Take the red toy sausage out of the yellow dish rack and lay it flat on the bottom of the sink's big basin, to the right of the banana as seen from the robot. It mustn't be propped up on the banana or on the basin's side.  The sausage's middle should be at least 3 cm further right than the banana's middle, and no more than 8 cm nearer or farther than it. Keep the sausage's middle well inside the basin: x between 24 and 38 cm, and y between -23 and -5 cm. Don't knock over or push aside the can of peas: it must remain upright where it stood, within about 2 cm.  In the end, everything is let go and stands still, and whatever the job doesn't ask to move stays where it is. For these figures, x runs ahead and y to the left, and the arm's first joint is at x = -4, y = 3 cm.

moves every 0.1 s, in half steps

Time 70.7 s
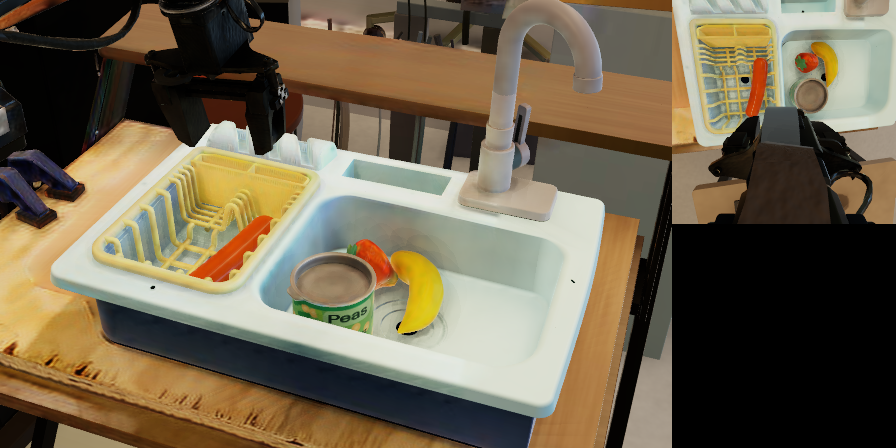C535 R486575386519598508410515541051

R493526511496510496486
R483552524493516491486
R483550524493508493492
R481552526491506495500
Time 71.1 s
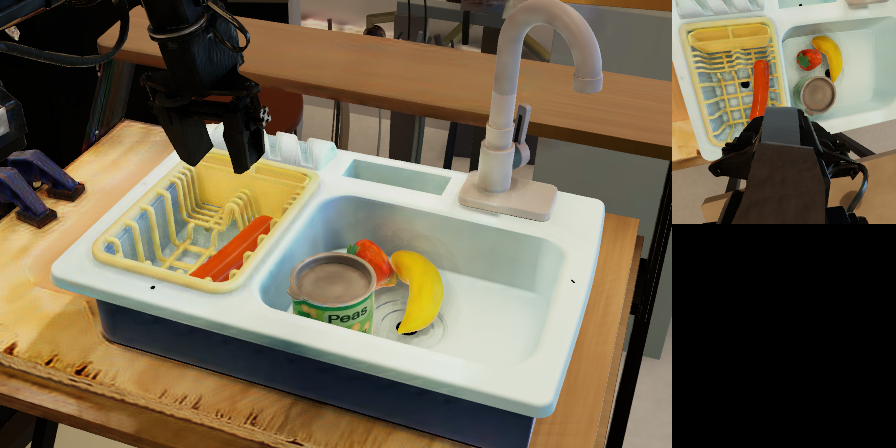C535 R484581389524597503416519551037

R483554526491512491500
R481554526491510493500
R486536517494502497500
R490528515496500498500
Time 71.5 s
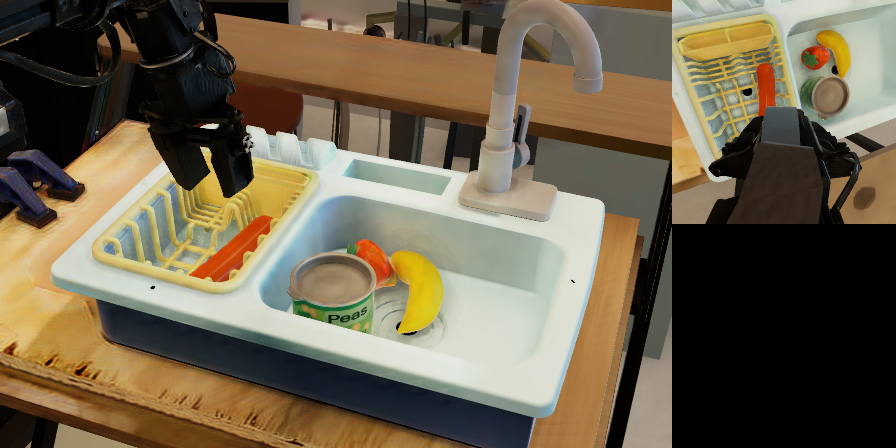C535 R482589392528596497421524557037

R492528513496504496500
R490530515494504495500
R490528513494502497500
R491524511496500500500
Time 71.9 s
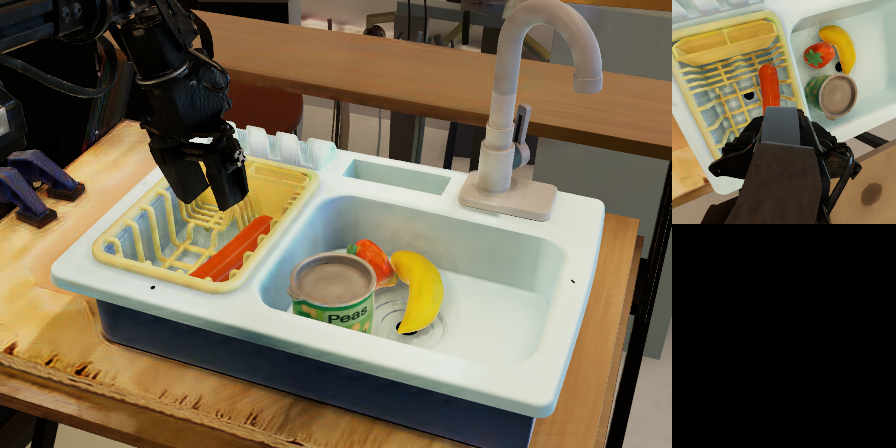C535 R481593394529595493425527560037

R493518511498500498500
R493518511498500498500
R493518509496500498500
R495516509498500498500
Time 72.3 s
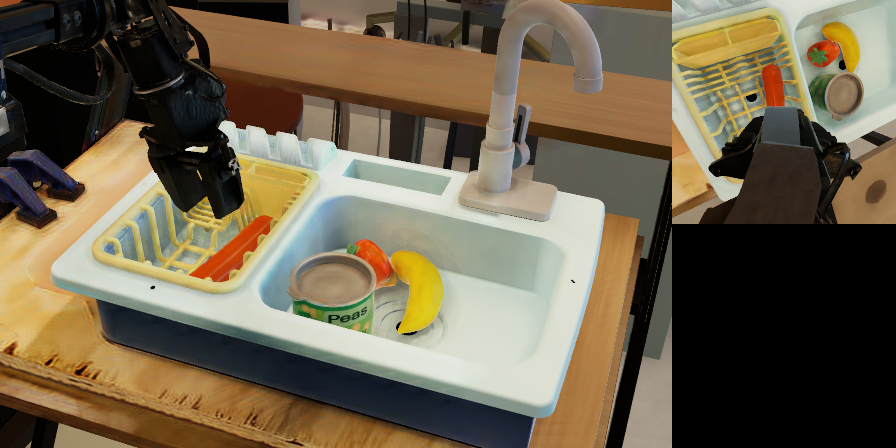C535 R480596395531595491427529562037

R497512508
R497506506
R497504506
R498504504
R498504504
R500504504
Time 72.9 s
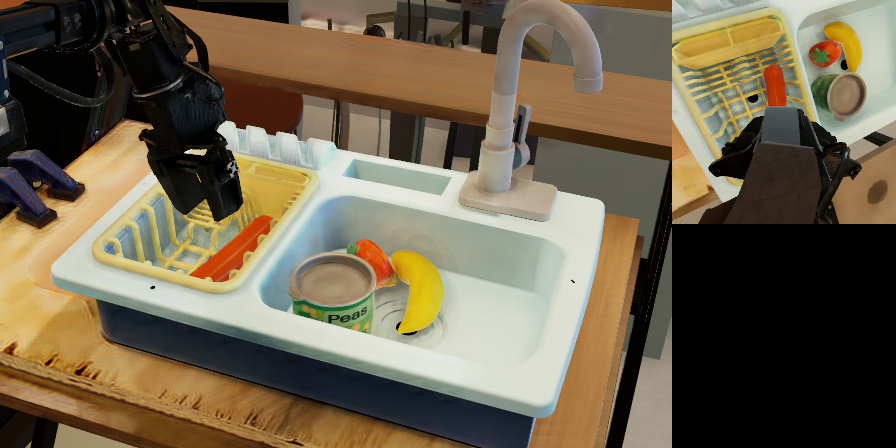C535 R480596395531595491427530562037

R500504504
R500504502
hold
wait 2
R508526499
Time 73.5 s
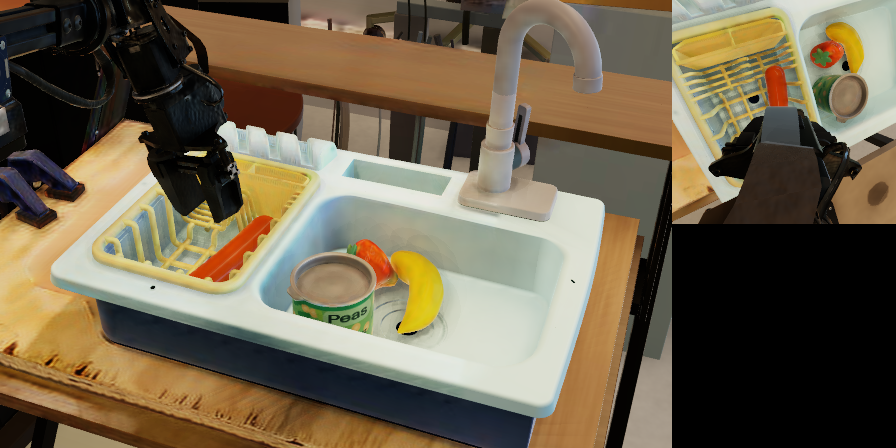C535 R480597396531595493427529561037

R514546500
R515554492
R517544492
R515532492498506500500
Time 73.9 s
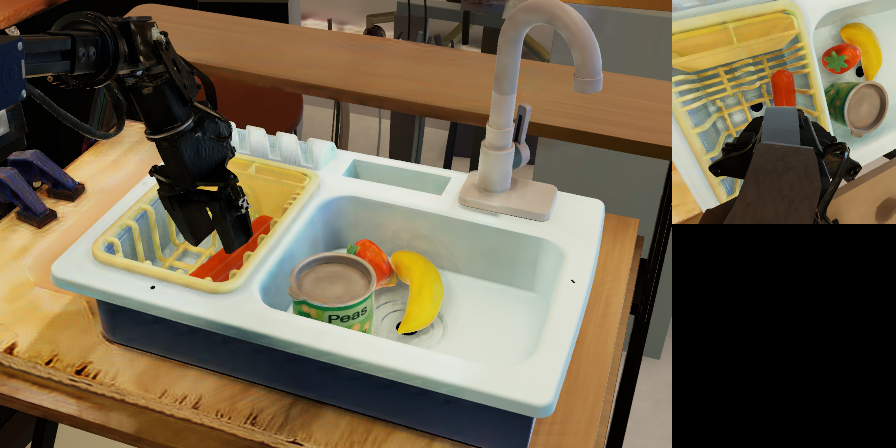C535 R482606397532595493425529560037

R510522497498506500500
R506518503
R505516507
R507514505
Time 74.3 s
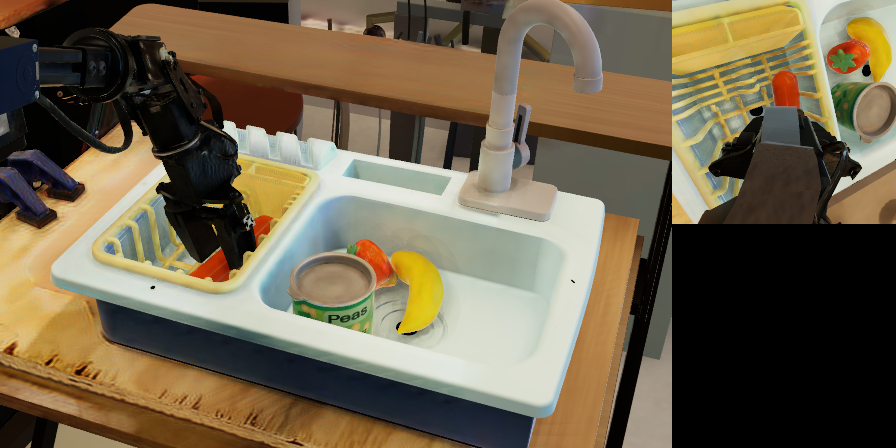C535 R482610397531595491426530560037

R509512507
R507512507
R509514505
R509510505
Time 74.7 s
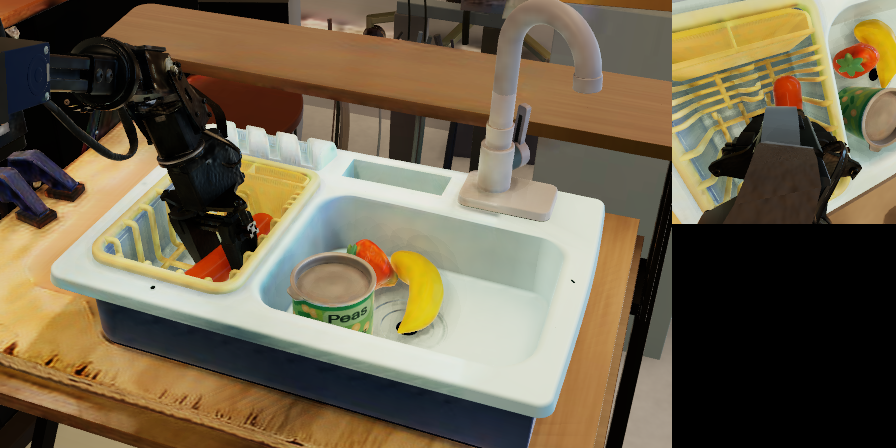C535 R482612398531595491426530560037

R508504503
R506500501
R506500499
R506500499
R506500499
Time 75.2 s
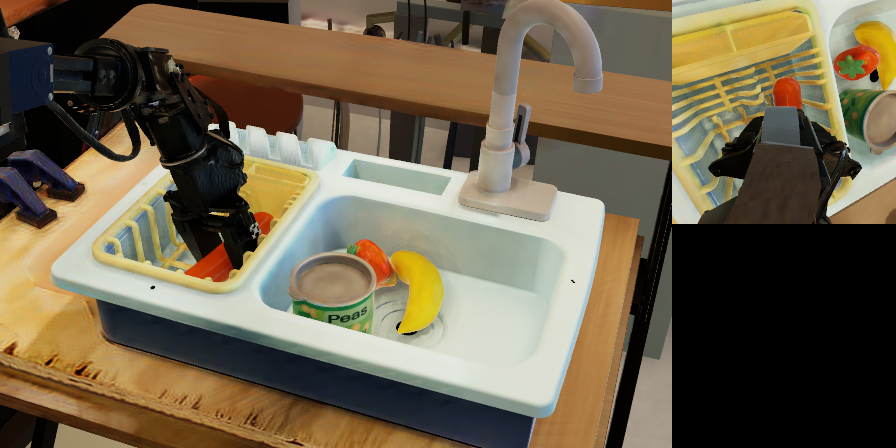C535 R483612399531595491426530560037

R504500498
hold
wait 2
R502500500500500500494
R502498500500500500494
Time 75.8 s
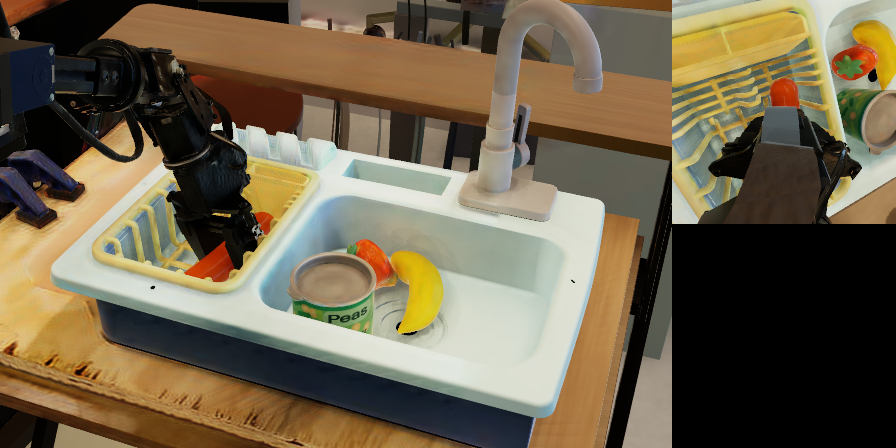C535 R484613398531595491427530561033

R500498502500500500488
R500498502500500500488
R498500500500500500488
R498500500500500500488
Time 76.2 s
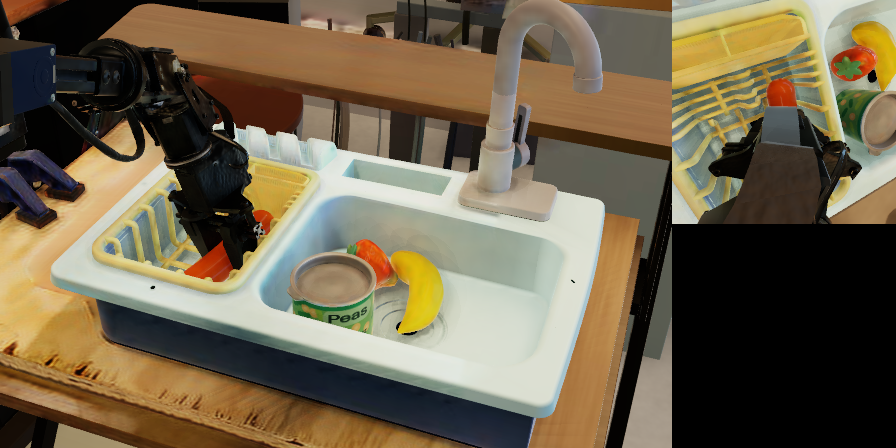C535 R484612399531595491427530561026

R498500500500500500494
R498500500500500500494
R492474503500500500494
R481448506500500500504
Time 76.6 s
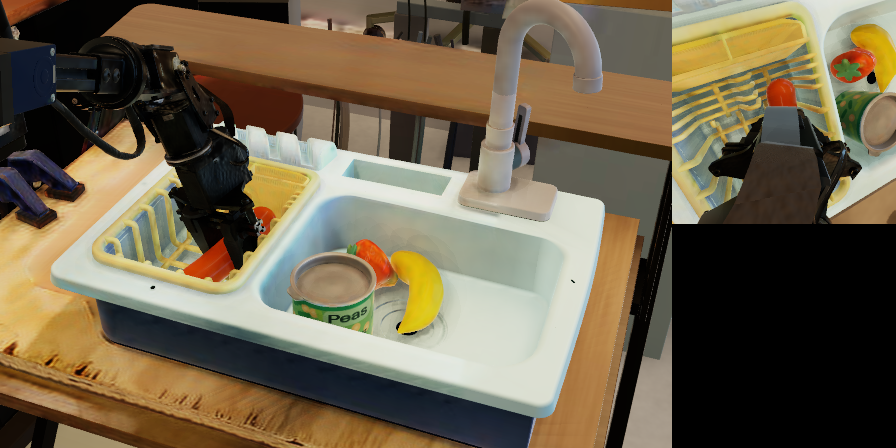C535 R484611400532594492427530562025

R490416503
R501394494
R503426494
R501470494
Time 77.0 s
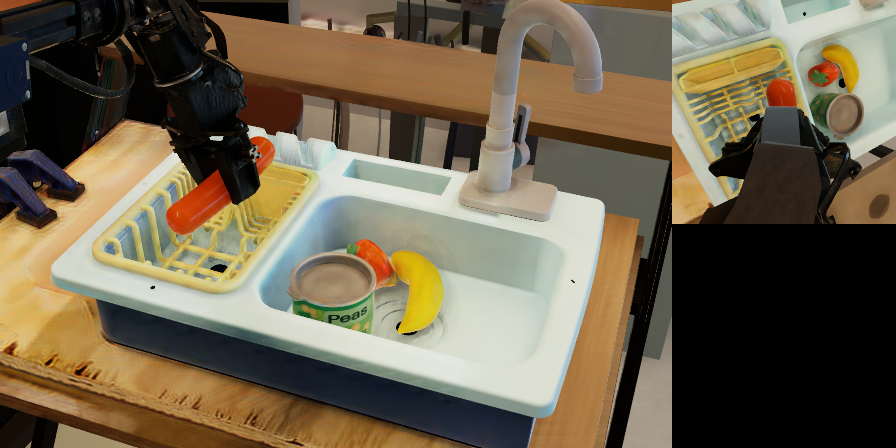C535 R484596401534594495428530562025

R495496491494500503500
R495498491494500503500
R497498492
R496498496
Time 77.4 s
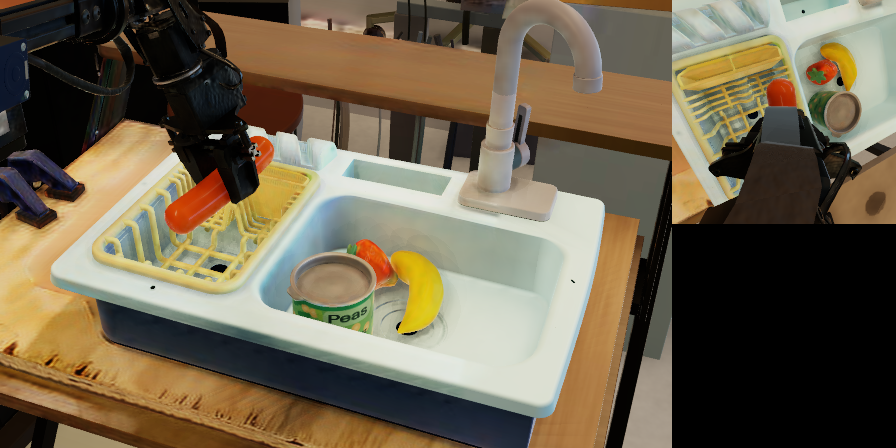C535 R484595400534594493427531562025

R498500496
hold
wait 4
R527500491500496504500
R557498480499492506500
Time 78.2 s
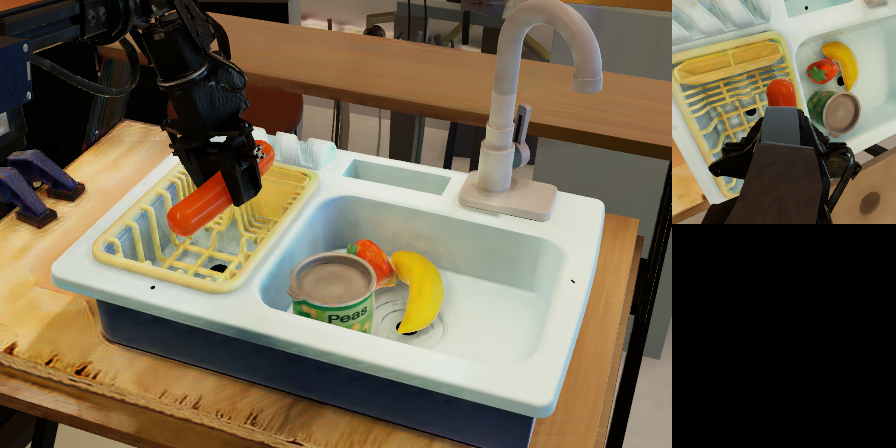C535 R486596398531595492424530558025

R546498485
R552498486502498502500
R560500485503492506500
R569498482503494506500
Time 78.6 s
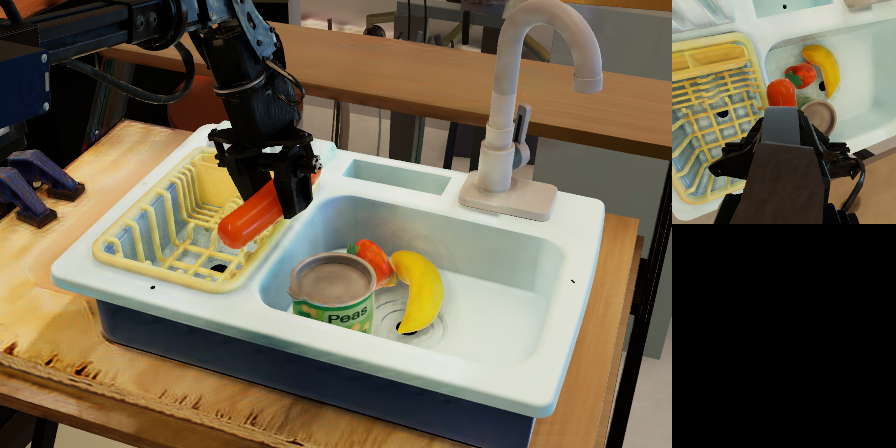C535 R496595394527596490420528553025

R577498481504494504500
R576500483506492505500
R572504484504494504500
R576506483504496502500
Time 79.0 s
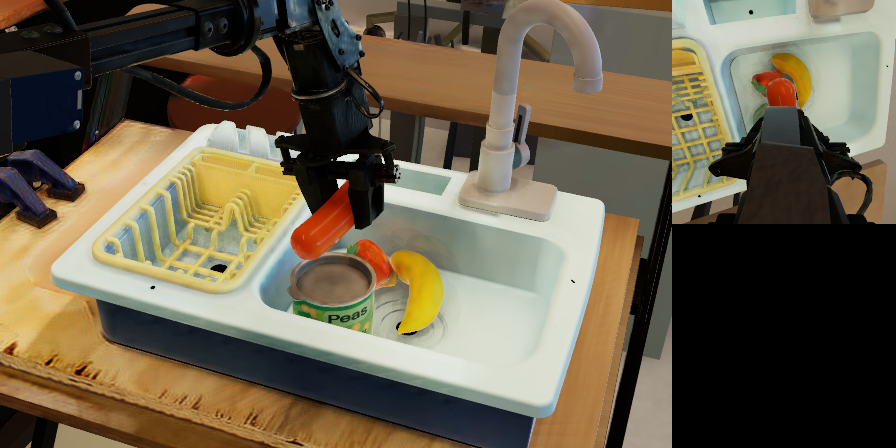C535 R509594389523597491415524547025

R578508483504494504500
R573510482504496504500
R573516480502494504500
R573522478499492506500
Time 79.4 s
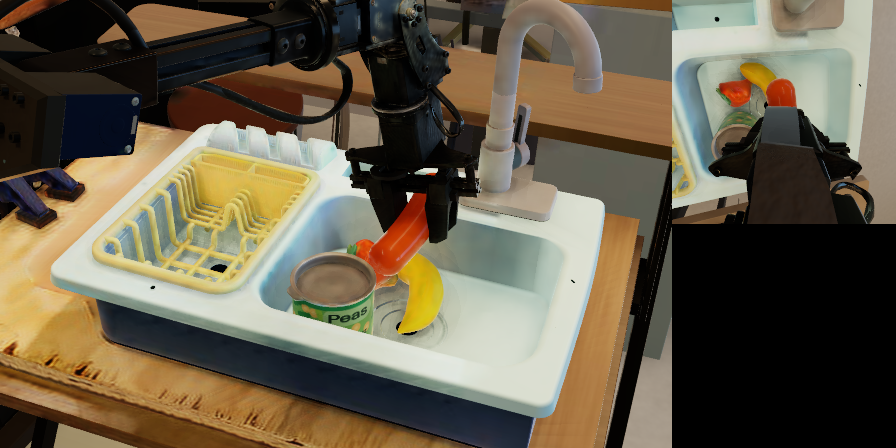C535 R522595386520598494411521541025

R571524478500496504500
R559542481499496506500
R544558485499492508500
R537560490499492506500
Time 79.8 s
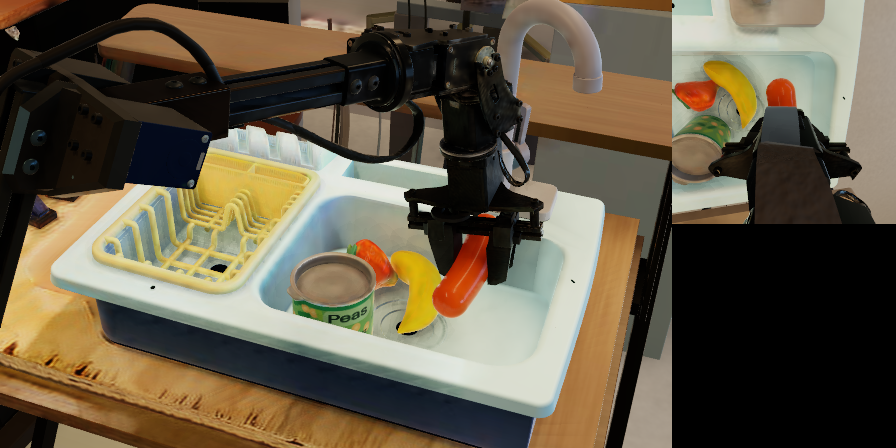C535 R531603382513599492408516536025

R525556495
R516546502
R507538505
R504534504
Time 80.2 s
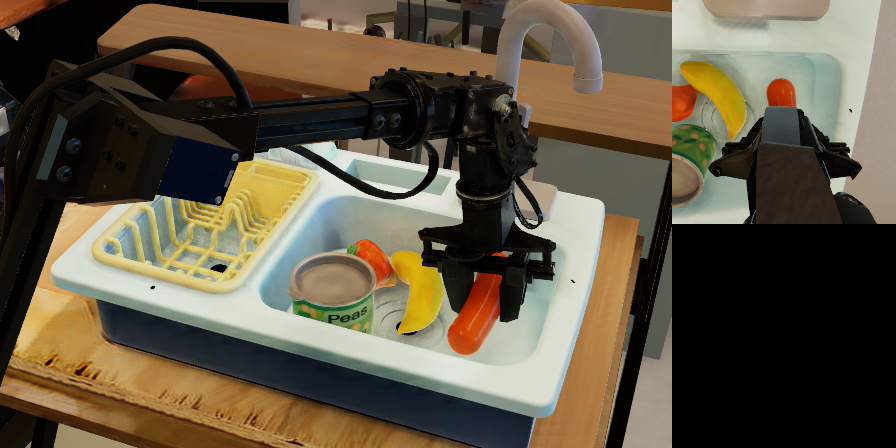C535 R534611382513599492407515534025

R504530504
R504526504
R505522507
R505522507
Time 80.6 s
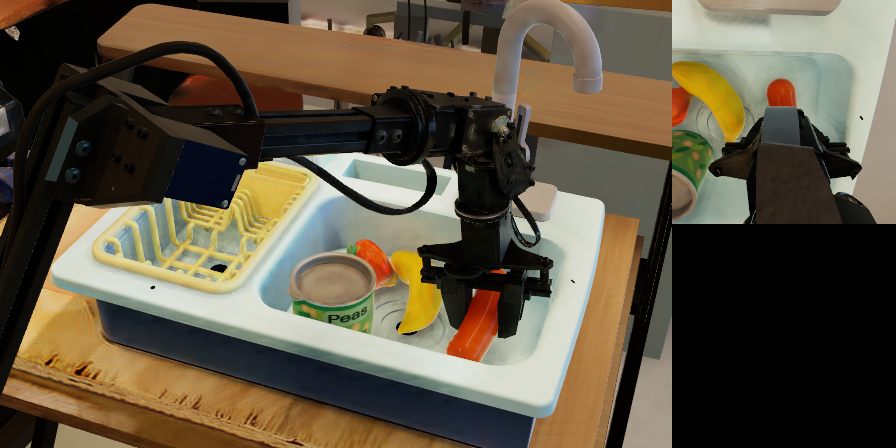C535 R534614382513599492407515534025

R504522504
R502522504
R504516504
R503510506
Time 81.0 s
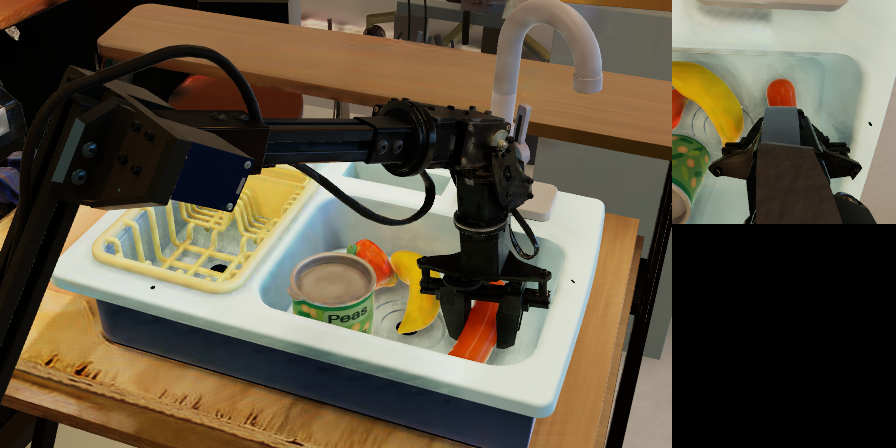C535 R534617382513599492407515534025

R503508506
R503506506
R503506506
R503506506
R504504504
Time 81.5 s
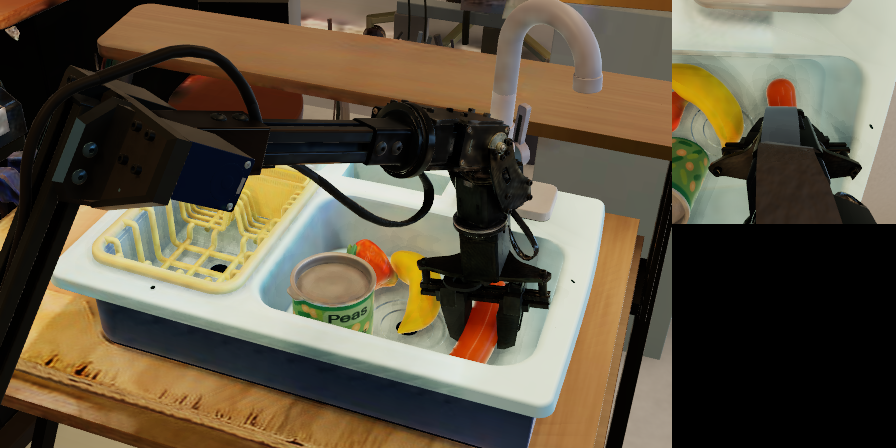C535 R534617382514599493407515534025

R502504502
R502502500
hold
R502500500500500500514
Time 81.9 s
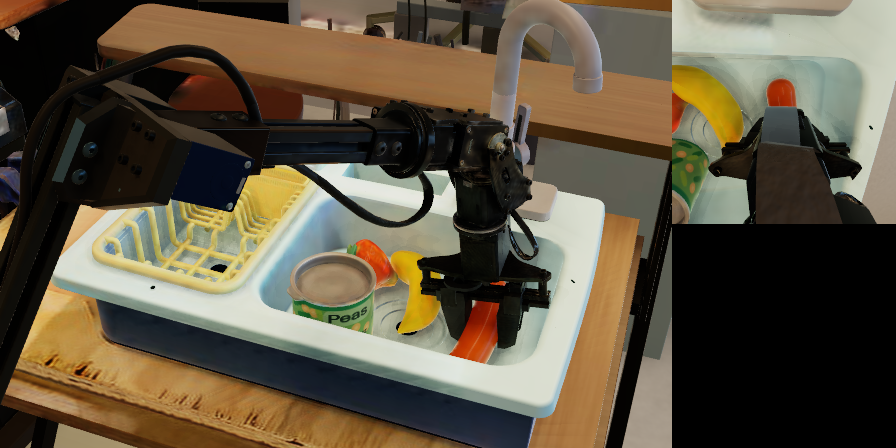C535 R534617382514599493407516534027

R502500500500500500510
R500502500500500500506
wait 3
R500466500
R500430500
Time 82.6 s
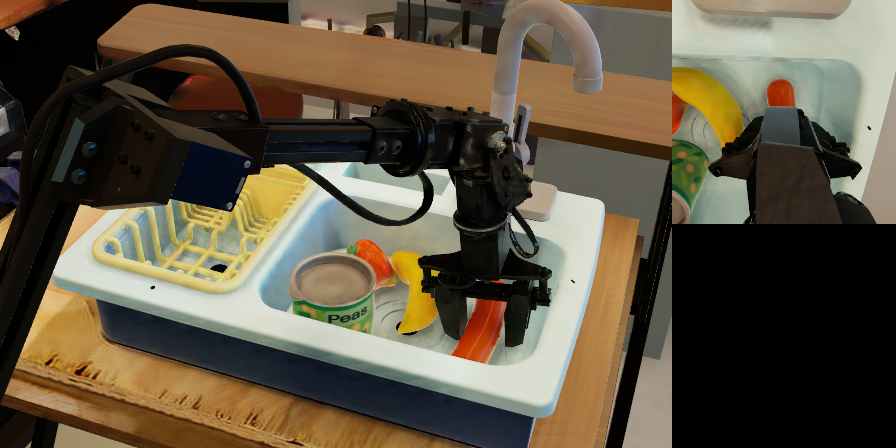C535 R534616383514599494407516534035

R500392500
R498368498
R498408496
R498458496
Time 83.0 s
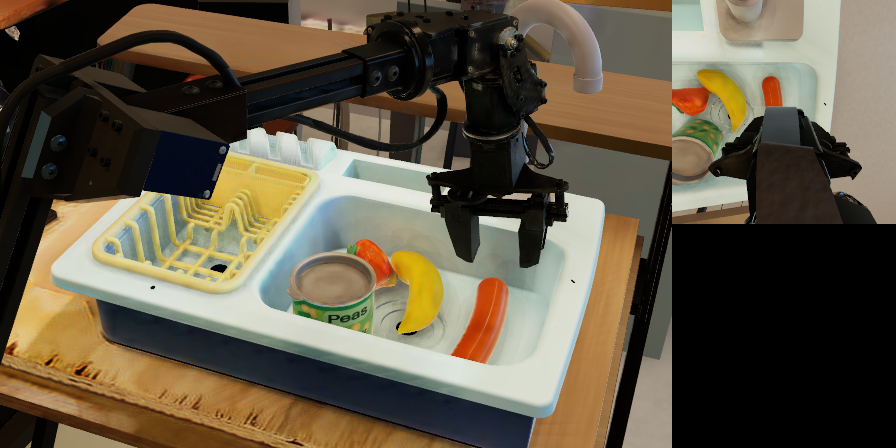C535 R535598384517598495408518535035

R495486493
R493492491
R493492493
R493492493
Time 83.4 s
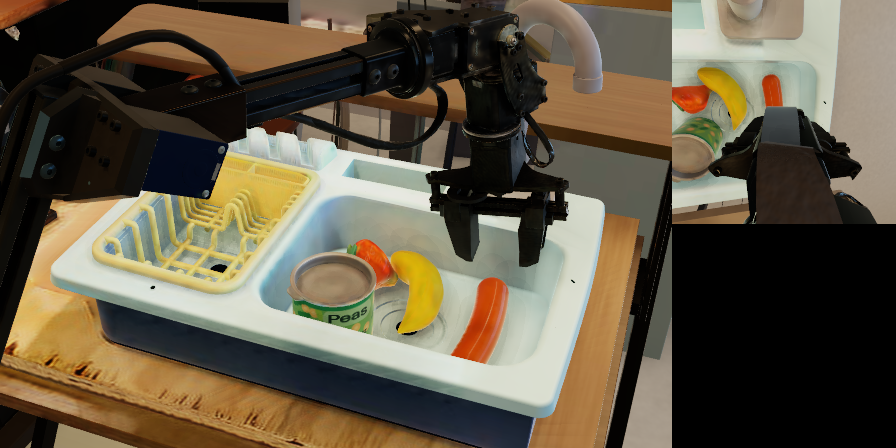C535 R535598383516599495408517535035

R496492496
R498496496
R500496500
hold
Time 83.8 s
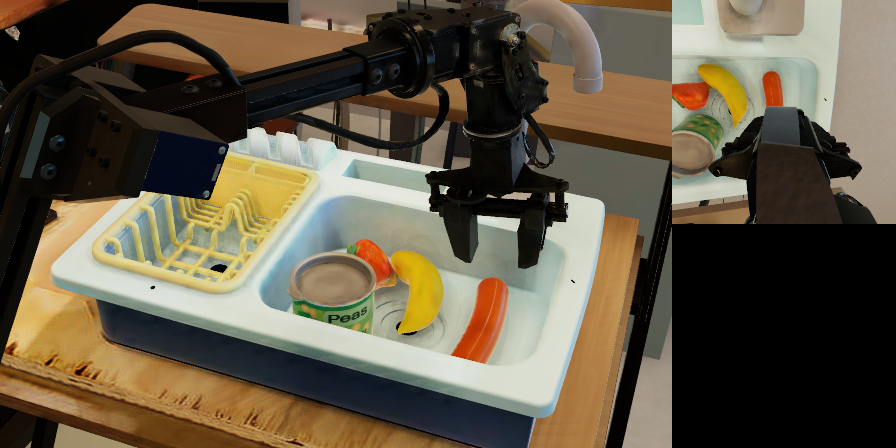C535 R534598383515599494408516535035

hold
hold
hold
hold
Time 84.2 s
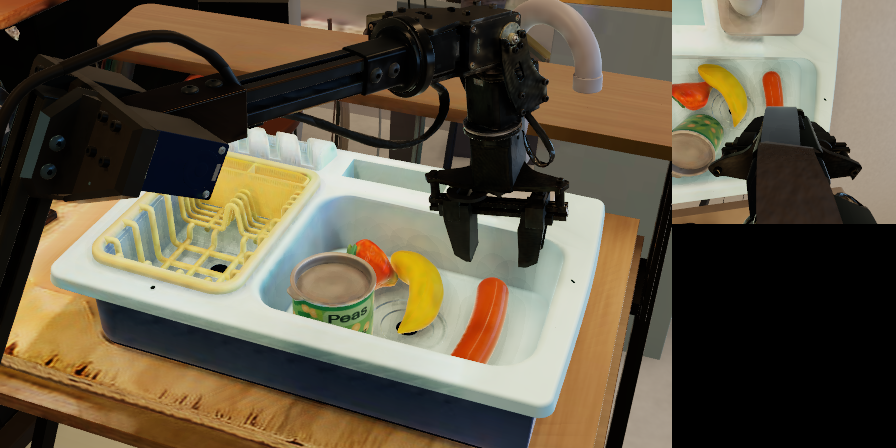C535 R534597383515599494408516535035

hold
hold
hold
hold
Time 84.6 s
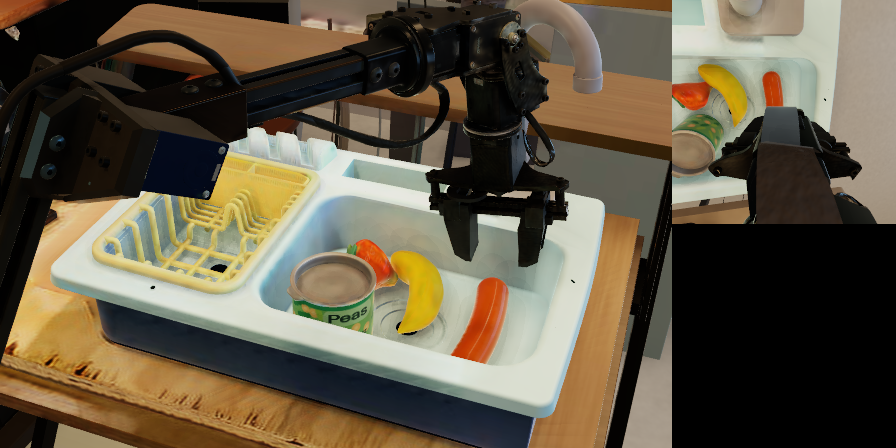C535 R534597383515599494408516535035

hold
hold
hold
hold
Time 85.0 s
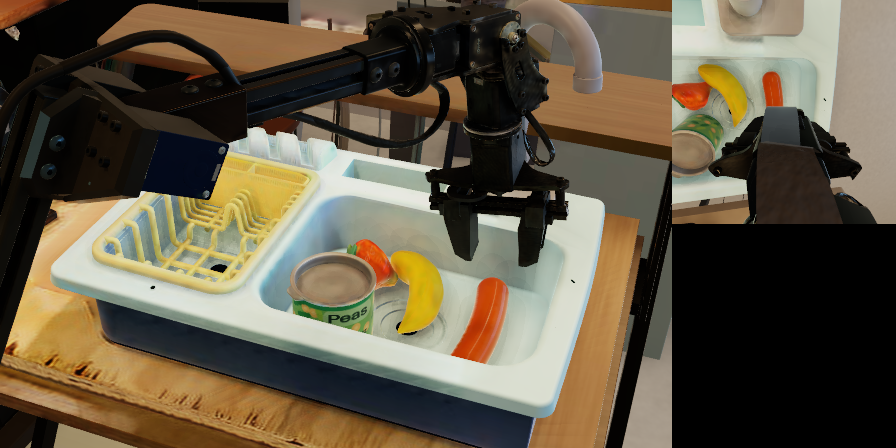C535 R534597383515599494408516535035

done
